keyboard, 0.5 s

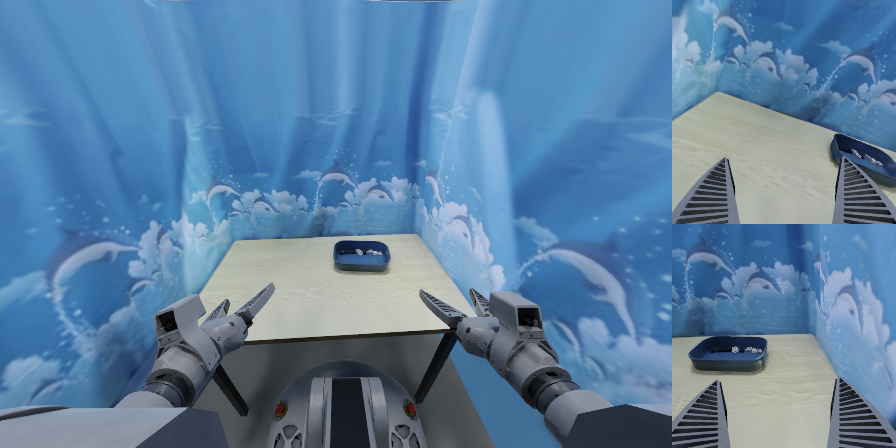R 281 410 336, -1 34 94, 100 0 1, 119. L -229 410 335, 1 35 94, 94 -33 11, 119. Base. Camera 602, -1 51 86, 100 1 0

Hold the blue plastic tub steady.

B 23 -8 0.0
